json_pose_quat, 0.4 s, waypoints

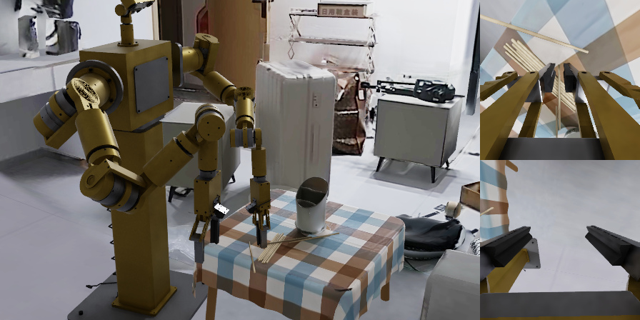R 424 -461 219, -3 0 -100, 2 -100 0, 91. L 430 -1 19, 8 -10 -99, -65 75 -13, 15. Camera 934 -1617 943, -32 88 -34, 94 34 0
{"right": {"position": [0.424, -0.461, 0.219], "rotation": [0.002, 1.000, 0.010, -0.013], "gripper": 0.091}, "left": {"position": [0.430, -0.001, 0.019], "rotation": [0.021, -0.350, 0.934, -0.062], "gripper": 0.015}}

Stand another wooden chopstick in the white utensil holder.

{"right": {"rotation": [0.002, 1.000, 0.009, -0.014]}, "left": {"gripper": 0.000}}
